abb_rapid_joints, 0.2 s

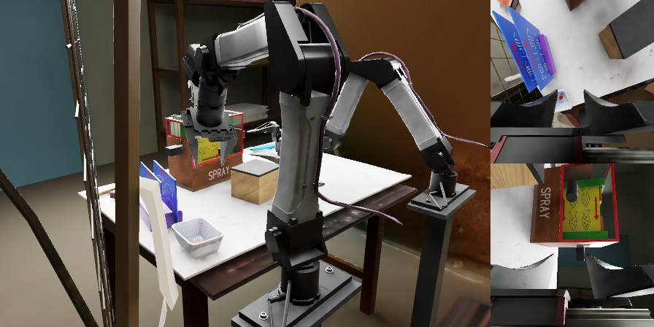R joints 13 127 57 65 -44 -89, 504 -99 100, 55 84 -6, 10 1 99, 68. L joints -13 85 73 -49 6 14, 326 226 158, 45 -22 -87, -47 -88 -2, 56. Camera -345 777 427, 68 -67 -31, -71 -71 -1
T_ROB_R: MoveAbsJ [12.9,127.0,56.8,65.1,-43.8,-88.9], vmax, fine, tool0;
T_ROB_R: g_MoveTo 67.5;
T_ROB_L: MoveAbsJ [-12.6,85.1,72.6,-48.6,6.5,14.2], vmax, fine, tool0;
T_ROB_L: g_MoveTo 56.0;

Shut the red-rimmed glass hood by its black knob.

T_ROB_R: MoveAbsJ [13.0,124.4,56.4,64.5,-44.0,-89.4], vmax, fine, tool0;
T_ROB_R: g_MoveTo 67.6;
T_ROB_L: MoveAbsJ [-12.7,83.3,71.5,-49.5,9.0,15.7], vmax, fine, tool0;
T_ROB_L: g_MoveTo 56.4;
